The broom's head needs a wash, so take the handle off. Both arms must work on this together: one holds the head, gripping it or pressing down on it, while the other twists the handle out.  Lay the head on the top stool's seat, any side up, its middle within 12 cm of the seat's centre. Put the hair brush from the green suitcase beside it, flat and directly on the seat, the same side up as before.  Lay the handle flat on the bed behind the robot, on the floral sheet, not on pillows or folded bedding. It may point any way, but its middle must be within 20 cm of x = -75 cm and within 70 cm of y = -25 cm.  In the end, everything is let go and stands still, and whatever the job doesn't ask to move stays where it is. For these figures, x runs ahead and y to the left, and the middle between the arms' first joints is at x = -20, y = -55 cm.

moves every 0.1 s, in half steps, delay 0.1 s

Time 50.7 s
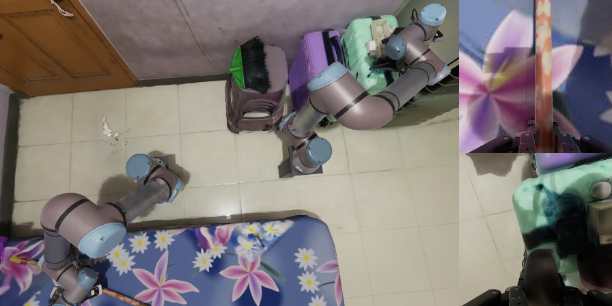C578 R700761405536593494515500599036 L331827160481598507534500594021

R500494500
R500494500
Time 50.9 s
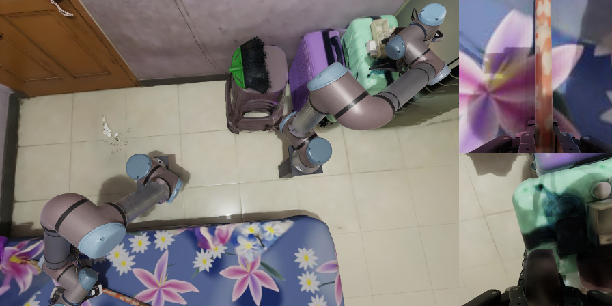C578 R700761405536593494515500599036 L331827160481598507534500594021

R500494500
R500494500
R500494500
R500494500
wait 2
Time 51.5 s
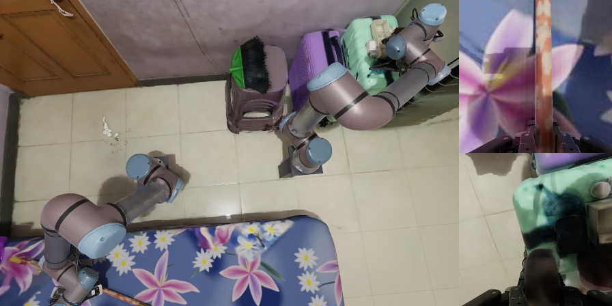C578 R700760405537593494515500599036 L331827160481598507534500594021

hold
hold
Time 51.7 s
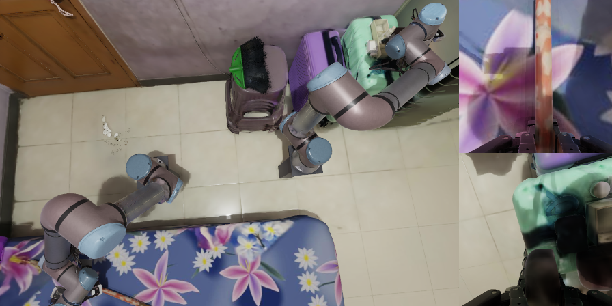C578 R700760405537593494515500599036 L331827160481598507534500594021

hold
hold
R474498500500492500490 L500498500500500500540
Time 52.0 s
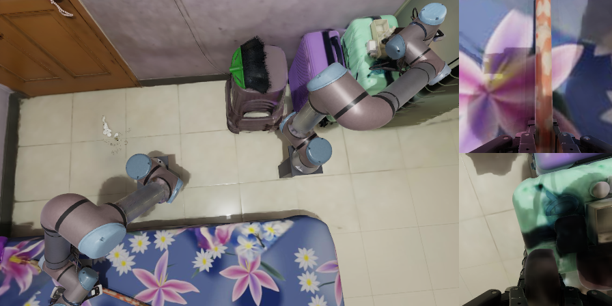C578 R700760405537593494515500599036 L331827160481598507534500594021

R448494500500482500490 L500498500500500500540
R400486501500464500490 L500498500500500500540
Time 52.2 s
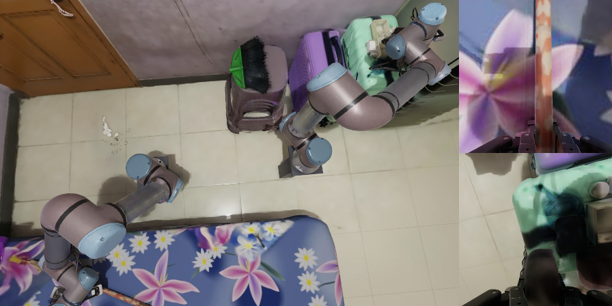C578 R700760405537593495514500599036 L331827160481598507534500594021

R358480502500450500490 L500498500500500500540
R322472503500438500490 L500496500500500500540
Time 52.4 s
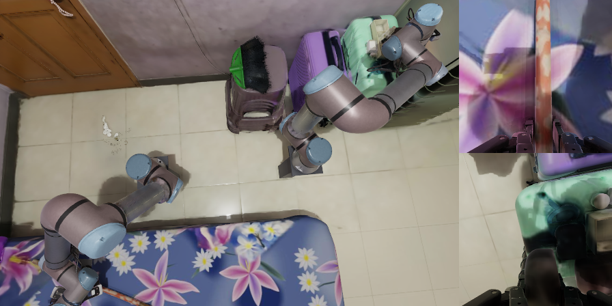C578 R695759405537593497508500600036 L331827160481598507534500594035

R299470501500430500490 L500496500500500500526
R284474505500424500490 L500474498500500500512
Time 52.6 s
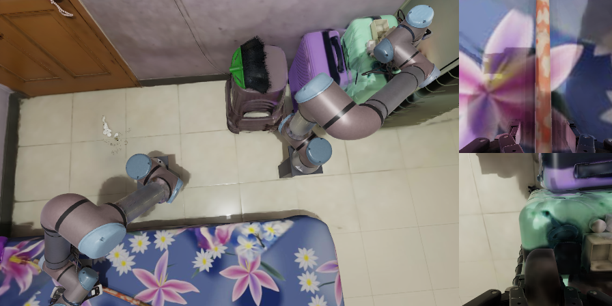C578 R685757406537593502496500600036 L331827160481598507534499594059

R276480507500420500490 L500452498500500500509
R272492516500416500490 L502412498
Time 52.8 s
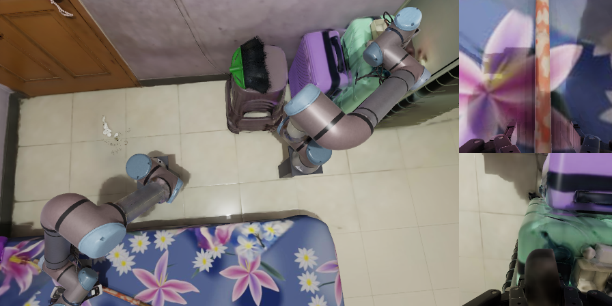C578 R672755406537593507481500598036 L331827160481598508534499594067

R271502522500416500490 L502378498
R272516530500414500490 L504346498
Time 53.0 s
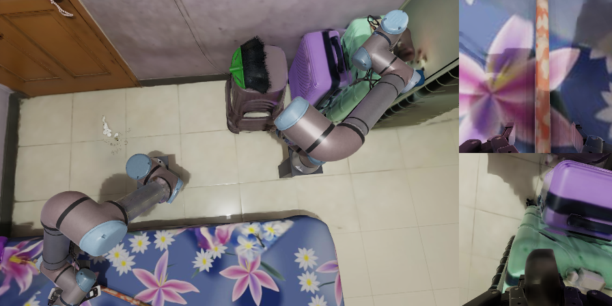C578 R658754407535593514464500593036 L331822160481598508534499594070

R272528536500414500490 L504326498
R275540541500414500490 L504328498
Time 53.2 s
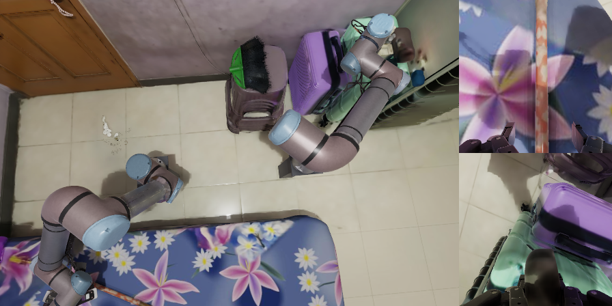C578 R644754409532593520448500586036 L331814160481598508534499594070

R277550547500412500490 L504336498
R282560553500414500490 L504364500
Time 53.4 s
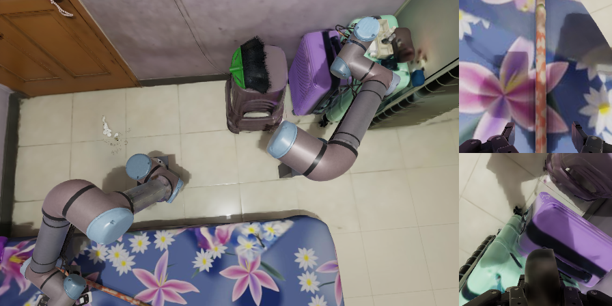C578 R631756412528593525434500575036 L331803160481598508534499594070

R284568557500414500490 L502392500
R286576561500414500490 L502426500
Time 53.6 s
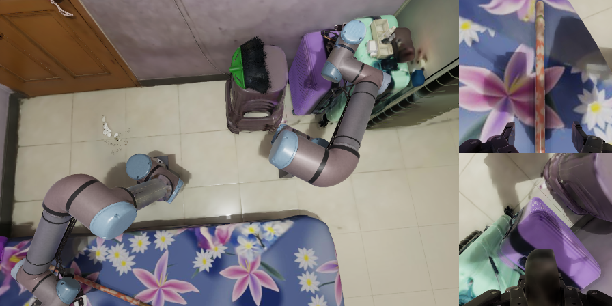C578 R618759415523593530421500562036 L331795160481598508534499594070

R289584562500414500490 L500454500
R295590562500416500490 L500474500
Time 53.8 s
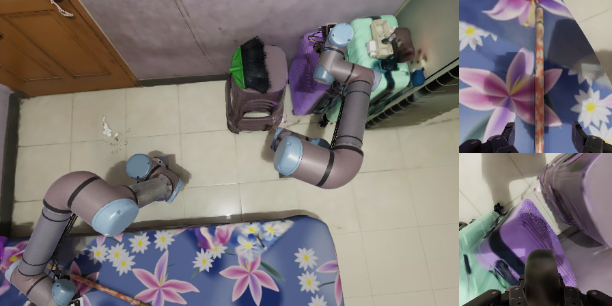C578 R605764419518592534411500547036 L331790160481598508534499594070

R301596561500420500490 L500486500
R316602556500426500490 L500494500
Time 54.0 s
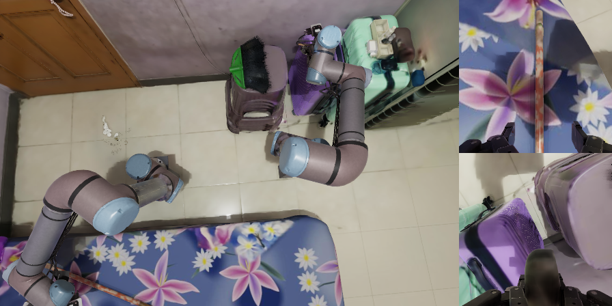C578 R593769423511592537405500530036 L331788160481598508534499594070

R330606551500432500490
R361614540498444500490
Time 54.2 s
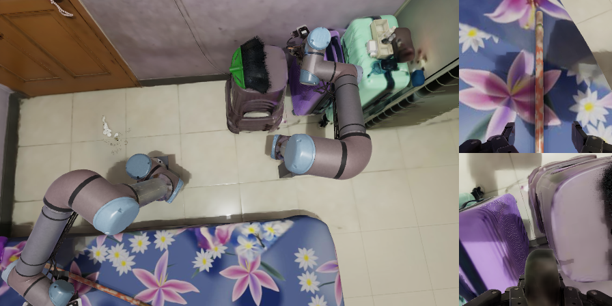C578 R581774426505592538401500515036 L331787160481598508534499594070

R386620532498456500490
R421620519498470500490
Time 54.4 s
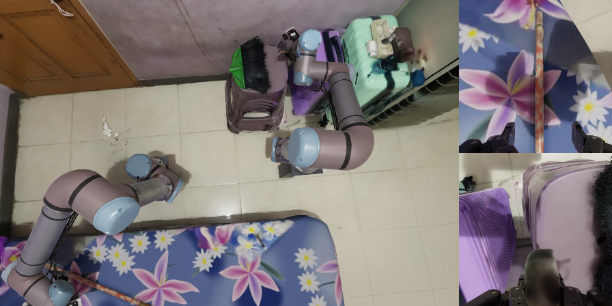C578 R572781429501592538400500502036 L331787160481598508534499594070

R449620510500482500490
R468608505500490500490
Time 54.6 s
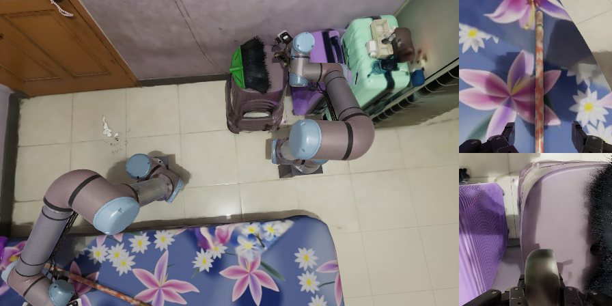C578 R567788431498592538400500495035 L331787160481598508534499594070

R482598502
R490580499
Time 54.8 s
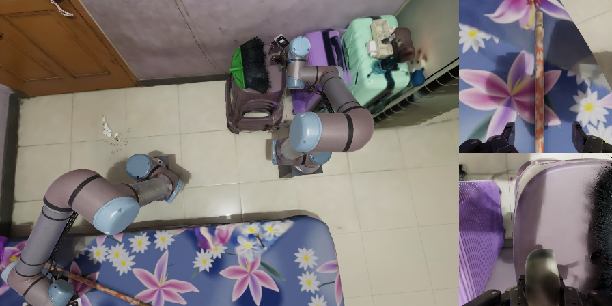C578 R565794431497592538400500493035 L331787160481598507534499594070

R494566499
R496546498
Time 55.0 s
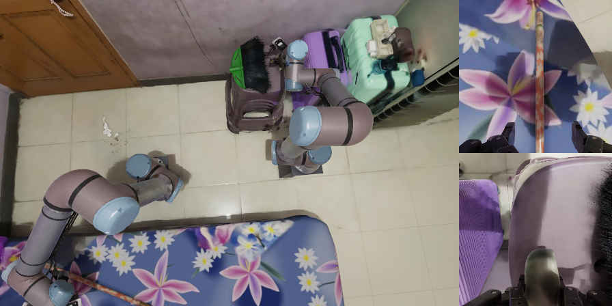C578 R564799431497592538400500492035 L331787160481598507534500594070

R498530498
R498518498
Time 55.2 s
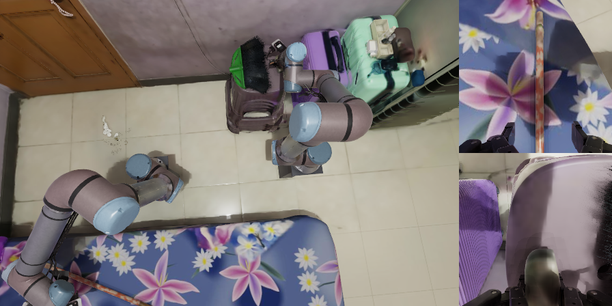C578 R564802431497592538400500492035 L331787160481598507534500594070

R500510498
R500506498
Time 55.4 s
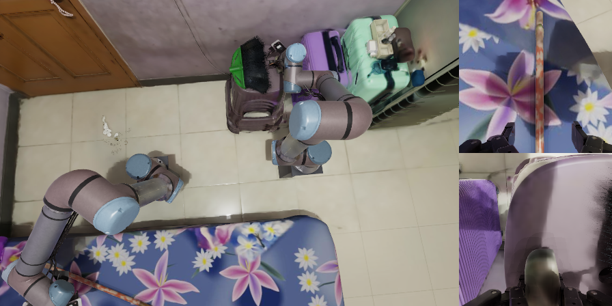C578 R564803431497592538400500492035 L331787160481598507534499594070

hold
hold
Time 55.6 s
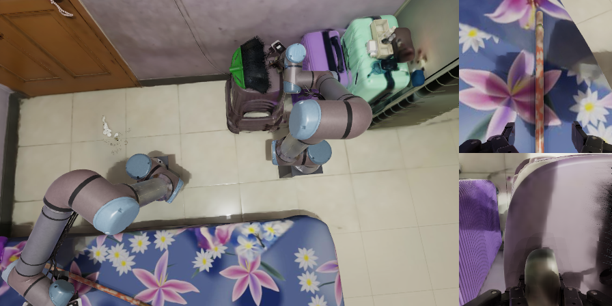C578 R564804431497592538400500492035 L331787160481598507534499594070

hold
hold
R500500498500500500516
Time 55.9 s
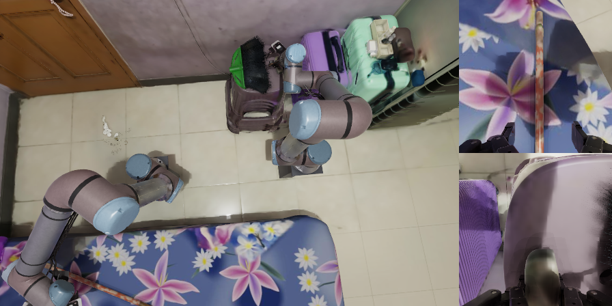C578 R564804431497592538400500492035 L331787160481598508534499594070

R500500498500500500516
R500498498500500500516
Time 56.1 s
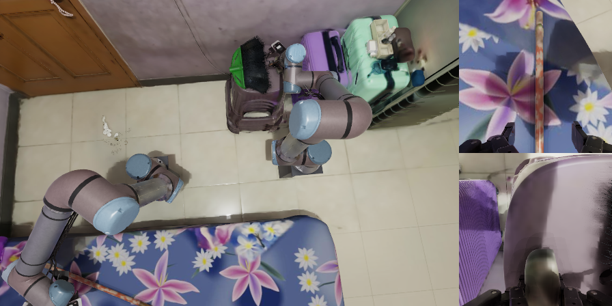C578 R564804431497592538400500492035 L331787160481598508534499594070

R500498500500500500516
R502472498500500500513
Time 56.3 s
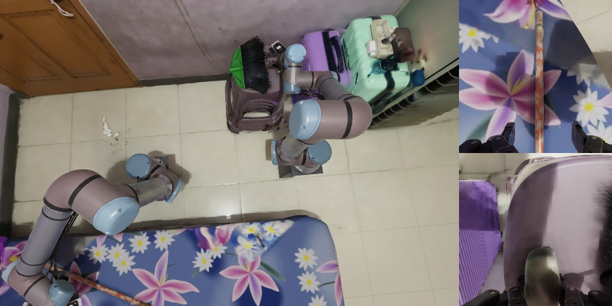C578 R564804431497592538400500492045 L331787160481598508534499594070

R504448496
R507400493
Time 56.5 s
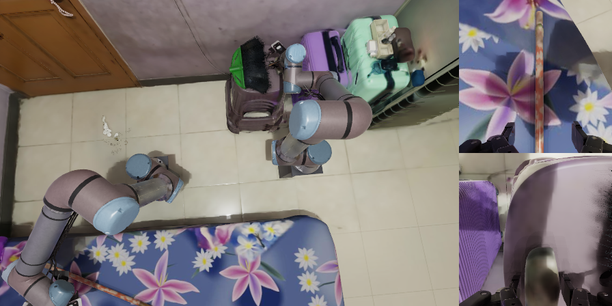C578 R564804431497593538400500492051 L331787160481598508534499594070

R513360491
R515340489
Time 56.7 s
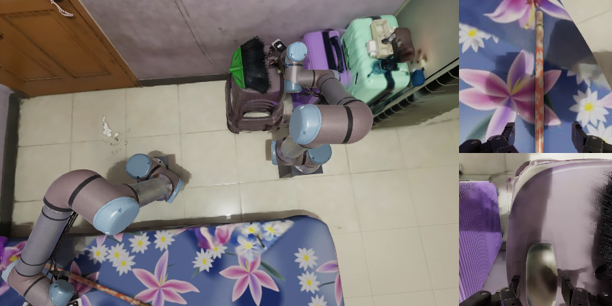C578 R564799430497593538400500492051 L331787160481598508534499594070

R515332487
R513354487
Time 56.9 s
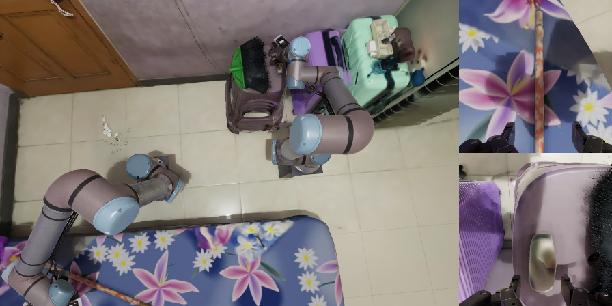C578 R565790430497593538400500492051 L331787160481598508534499594070

R511378489
R507416493
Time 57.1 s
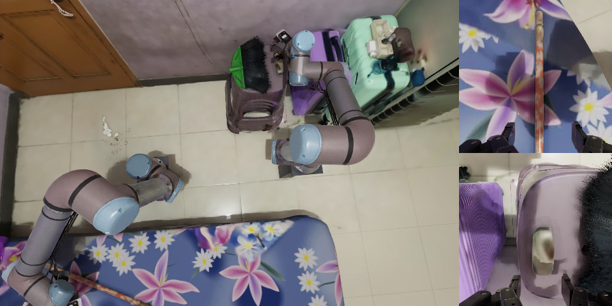C578 R566781429497593538400500492051 L331787160481598508534499594070

R506446496
R504470498
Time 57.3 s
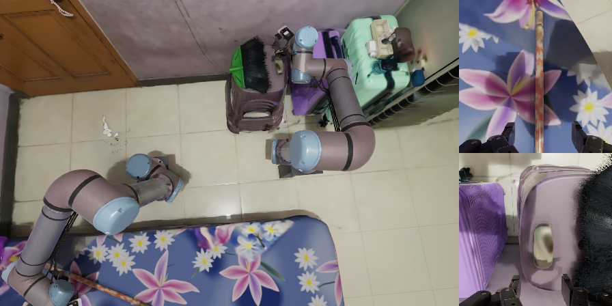C578 R566775428497593538400500492051 L331787160481598508534499594070

R502482500
R502490500
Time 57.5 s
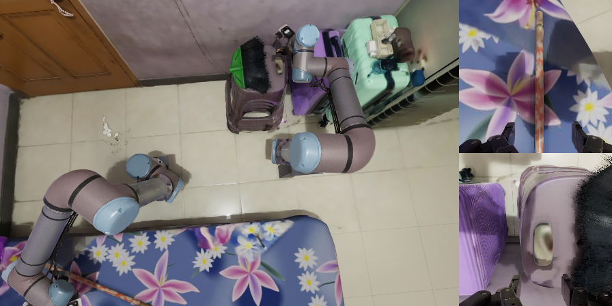C578 R566773428497593538400500492051 L331787160481598508534499594070

R500492502
R500494502
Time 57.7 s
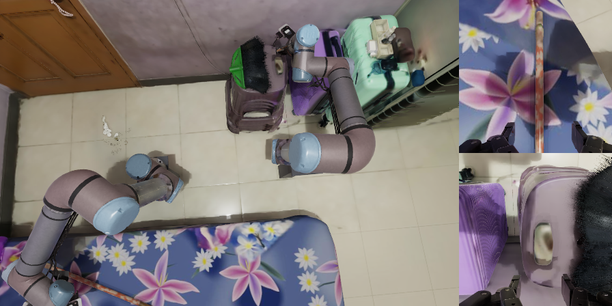C578 R566773428497593538400500492051 L331787160481598508534499594070

R500494502
R500496502
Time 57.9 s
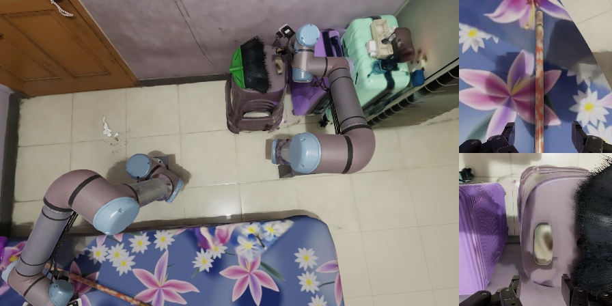C578 R566773428497593538400500492051 L331787160481598508534499594070

R500496502
R500496500
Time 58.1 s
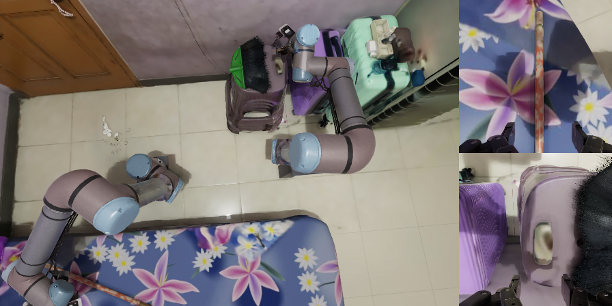C578 R566773428497593538400500492051 L331787160481598508534499594070

hold
hold
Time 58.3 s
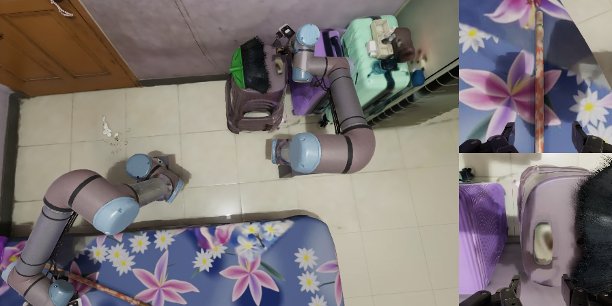C578 R566772428497593538400500492051 L331787160481598508534499594070

hold
hold
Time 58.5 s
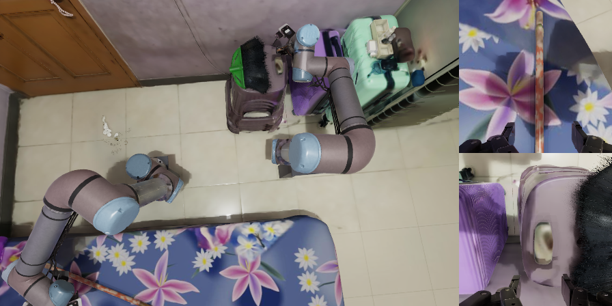C578 R566772428497593538400500492051 L331787160481598508534499594070

hold
hold
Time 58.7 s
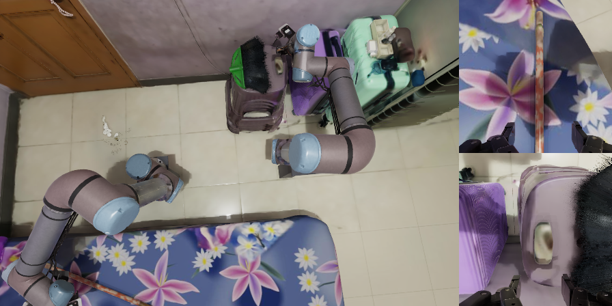C578 R566772428497593538400500492051 L331787160481598508534499594070

hold
hold
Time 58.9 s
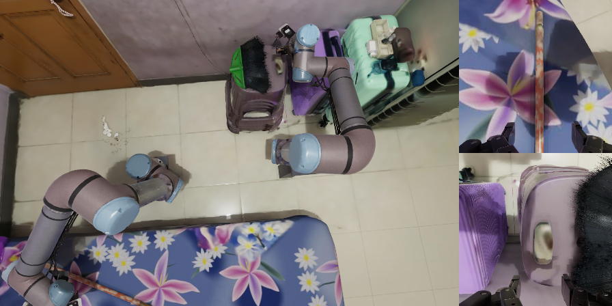C578 R566772428497592538400500492051 L331787160481598508534499594070

done
